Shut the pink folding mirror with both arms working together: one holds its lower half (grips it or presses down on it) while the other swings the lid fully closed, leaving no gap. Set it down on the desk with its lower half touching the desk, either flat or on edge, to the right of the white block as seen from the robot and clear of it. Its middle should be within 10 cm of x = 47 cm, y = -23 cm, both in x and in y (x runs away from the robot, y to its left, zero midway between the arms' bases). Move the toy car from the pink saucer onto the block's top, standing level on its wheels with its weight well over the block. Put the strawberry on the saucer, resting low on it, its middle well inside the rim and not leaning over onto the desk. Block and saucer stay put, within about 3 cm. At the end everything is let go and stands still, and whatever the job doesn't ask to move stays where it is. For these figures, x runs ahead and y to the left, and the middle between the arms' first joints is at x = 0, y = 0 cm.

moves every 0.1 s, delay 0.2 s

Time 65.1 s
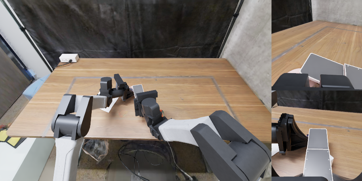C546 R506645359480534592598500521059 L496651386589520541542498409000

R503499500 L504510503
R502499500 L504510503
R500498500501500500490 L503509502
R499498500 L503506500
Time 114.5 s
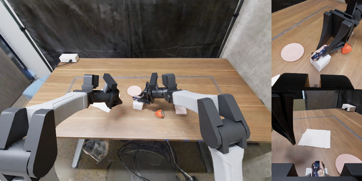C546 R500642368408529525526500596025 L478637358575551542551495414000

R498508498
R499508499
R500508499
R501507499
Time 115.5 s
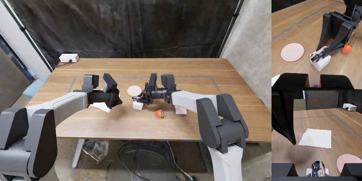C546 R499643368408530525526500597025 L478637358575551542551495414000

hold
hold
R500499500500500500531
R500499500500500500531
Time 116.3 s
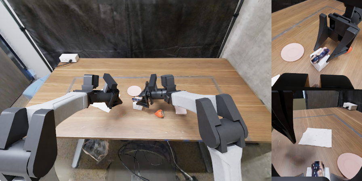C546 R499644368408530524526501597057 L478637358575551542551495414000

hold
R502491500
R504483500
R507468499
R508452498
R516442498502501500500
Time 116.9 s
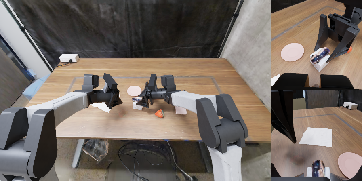C546 R499644367408531524526502597056 L478637358575551542551495414000

R525435500504502500500
R544445502504506498504
R560462503502509496500
R575478501499511494508
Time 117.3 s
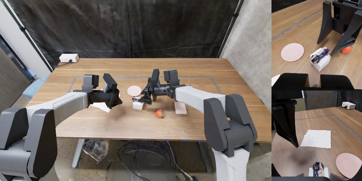C546 R504634367409532526528504596056 L478637358575551542551495414000

R583490500497513493505
R586494498497514492507 L507499496500500500514
R585492497498514491500 L513498492500500500508
R576489497499513491507 L527495483500500500524
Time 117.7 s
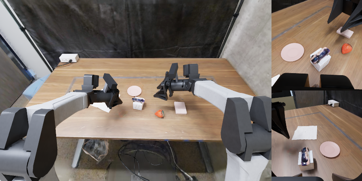C546 R528630370415537537542504591064 L478637357575551542551495414000

R569486498500511491500 L541491475501500500512
R553482499501508492500 L556485470502500500535
R540481500502506493500 L563480471504499500520
R525485499502503495500 L558487481505495499523
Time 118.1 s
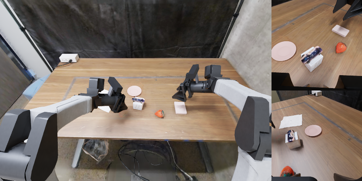C546 R554632370425545548556506583071 L486639351575553539550492414032

R517489498501502496500 L551496489505492499508
R509489498501501497500 L544507499504490500515
R506489500502500497500 L541513505504489500508
R504489500502500498500 L535516508504490500510
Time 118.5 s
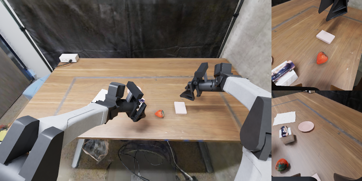C546 R562631369429548551560504580071 L506637342576553538548495412061

R503489501503500498500 L528519508503492500500
R503489501503500498500 L518513508502493500500
R503489501503500498500 L512506508503494499500
R503490501 L508501507502495499500
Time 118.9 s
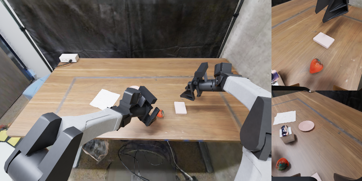C546 R563631369429549551560504580071 L517642341573553544553498415072

R503490501 L507499505502497499500
R502491500 L505501503
R502492500 L505501502
R501493500 L505502502
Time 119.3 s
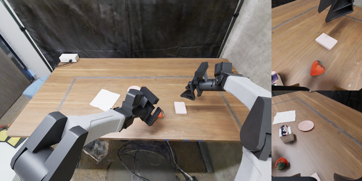C546 R563630369429549551560502580071 L518643343571552547556499417072

R500495500 L505502501
R500498500 L505501501
L504499501
L502497502
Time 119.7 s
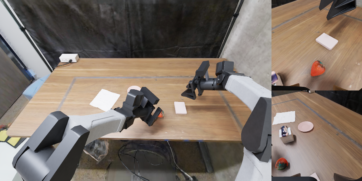C546 R563628369430549552560501580071 L519644343571552548557499418072

L501496502
L501497502
L500498501
hold
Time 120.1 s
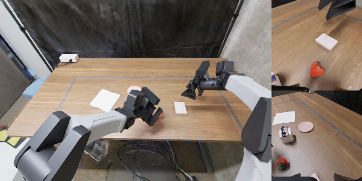C546 R563628369430549552560500580071 L520643343571552548557499418072

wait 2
L505504504
L511507507
L521514513
L529520516
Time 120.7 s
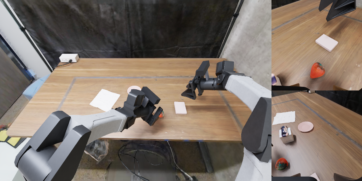C546 R563628369430549552560500580071 L520643344571551548557499418072

L527522515
L521522512
L513519509
L511518509
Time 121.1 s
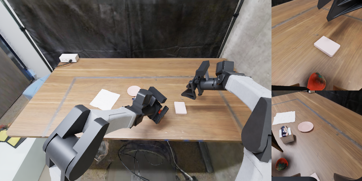C546 R563628369430549552560500580071 L529650349571552548556499417072

L509514508
L508511505
L505506502
L503501501
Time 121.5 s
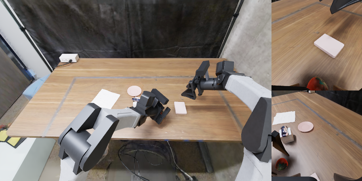C546 R563628369430549552560500580071 L532656351571552548557499418072

L502500501
L502500501
hold
hold
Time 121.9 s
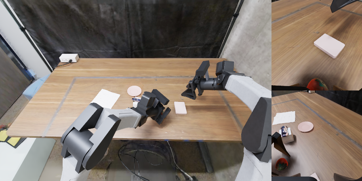C546 R563628369430549552560500580071 L533656352571552548557499418072

L501503499
L500503499
L500502499
hold
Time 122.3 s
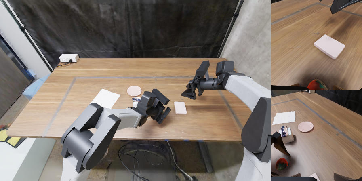C546 R563628369430549552560500580071 L533656352571551548557499418072

hold
hold
L500500499500500500460
L500500499500500500460
L500500499500500500473
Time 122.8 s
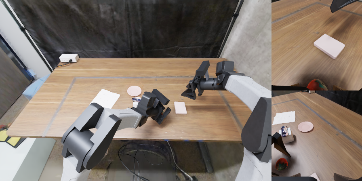C546 R563628369430549552560500580071 L533656352571551548557499418065

L500500499500500500492
L499500500500500500494
L499500500500500500494
L499500500500500500494
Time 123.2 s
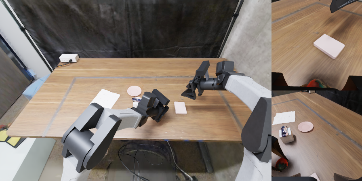C546 R563628369430549552560500580071 L533656352571551548557499418038

L500493500500500500504
L500485500
L501469500
L502453500
L503437501
L502424502
L494430510
L483445516
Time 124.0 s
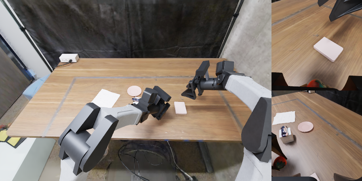C546 R564628369430549552560500580071 L534649352570553548557499418038

L468470527
L454490535496502503500
L447500543496502503500
L449508544496503503500
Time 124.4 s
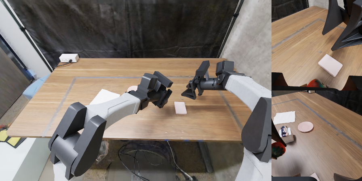C546 R564628369430549552560500580071 L533632360572548550557500418038

L454516539495505503500
L459518534495507503500
L461514534495507502500
L460510535496507502500
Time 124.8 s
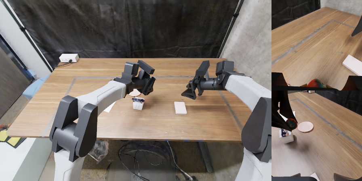C546 R564628369430549552560500580071 L516631378570548552559501420038

L462507532496506501500
L464508527496506501500
L471511517495506501500
L478514511494506502500
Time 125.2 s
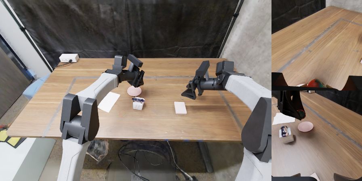C546 R563628369430549552560500580071 L504631394571548551558501418038

L484520503493505502500
L487524499493504501500
L490530493493504501500
L491532494494503501500
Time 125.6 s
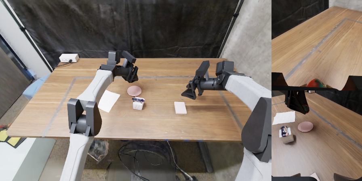C546 R563628369430549552560500580071 L497632402572548550556502417038

L492533496496503500500
L493535498497502500500
L493532499
L494527501
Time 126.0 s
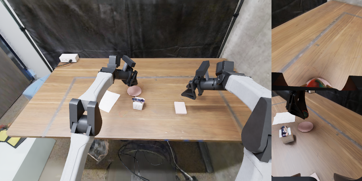C546 R563628369430549552560500580071 L497641401573551546554498416038

L494519502
L495512503503501499500
L495505504503501499500
L495501503
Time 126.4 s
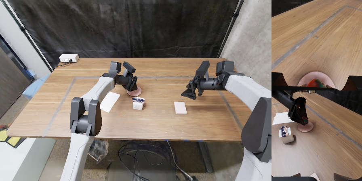C546 R563628369430549552560500580071 L496650400572553545554496416038

L494498503
L494499502
L494499501
L494500501
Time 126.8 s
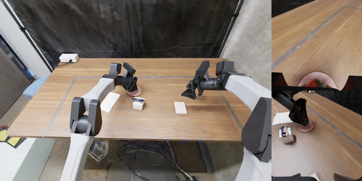C546 R563628369430549552560500580071 L496651400573552545554497416038

L495500500
L496500500
hold
L501501498
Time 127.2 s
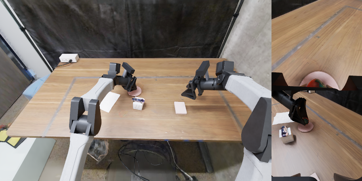C546 R563628369430549552560500580071 L495651401573551546554498416038

L502501498
L502501498
L501500499
hold
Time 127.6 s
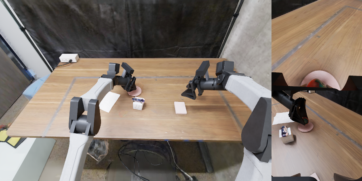C546 R563628369430549552560500580071 L495651401573551545554498416038

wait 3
L501503499
L501507499
L502510499
L502509500
L502506502
L502505502
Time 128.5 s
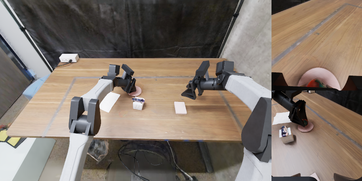C546 R563628369430549552560500580071 L494654400573552544554497416038

L502501503
L502499503
L502498502502500500517
L502499502501500500517
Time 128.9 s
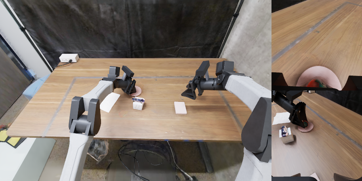C546 R563628369430549552560500580071 L494656400573552545554497416038

L502499501501500500512
hold
hold
hold
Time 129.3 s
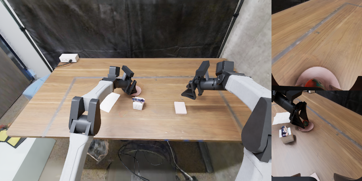C546 R563628369430549552560500580071 L494656400573551545554498416055

hold
L500493500
L498486500
L495472499
L492459498
L485448495501500500506
L478441492502500500506
L471440487503500499512
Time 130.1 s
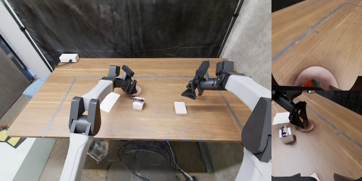C546 R564628369430549552560500580071 L495655399573552544553496416056

L464443484503500499508
L465456484502500499508
L471469487
L481480488
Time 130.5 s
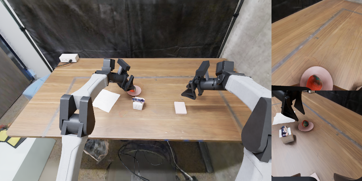C546 R564628369430549552560500580071 L488640396573551545554498416070

L488486488
L493487489
L495485491
L496482493
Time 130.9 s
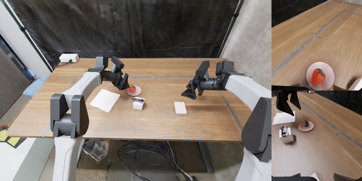C546 R564628369430549552560500580071 L482638395573551546554498416071

L496480495
L496480495
L496482497
L496489499
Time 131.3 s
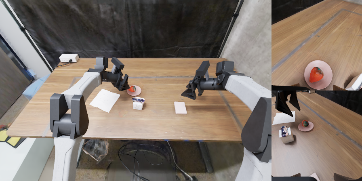C546 R564628369430549552560500580071 L482637393573552544553497415071

L496498500
L498505500
L500506500
L501505500
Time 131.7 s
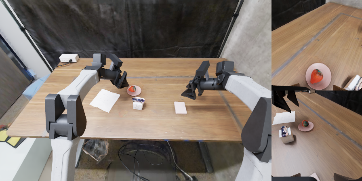C546 R564628369430549552560500580071 L481632393574550545553499415071

L501504501
L501504501
L501504501
L501504501
L501504501
L501504501
L501504501
L500504501
L500504501
L500504501
L500504501
L500503501
L500503501
L500503501
L500502501
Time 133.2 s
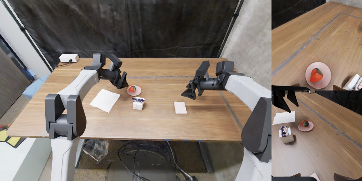C546 R564628369430549552560500580071 L481632393574550545553498415071

hold
hold
hold
hold
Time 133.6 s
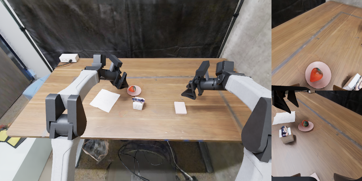C546 R564628369430549552560500580071 L481633393574551545553498415071

hold
hold
hold
hold
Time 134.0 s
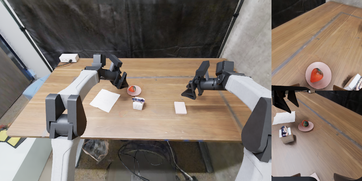C546 R564628369430549552560500580071 L481633393574550545553498415071

hold
hold
hold
hold
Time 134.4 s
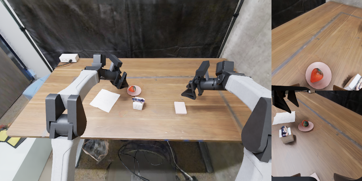C546 R564628369430549552560500580071 L481633393574550545553498415071

hold
hold
hold
hold
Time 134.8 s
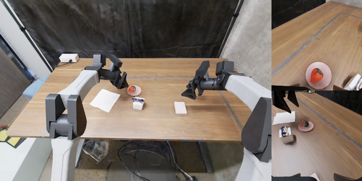C546 R564628369430549552560500580071 L481633393574550545553498415071

done
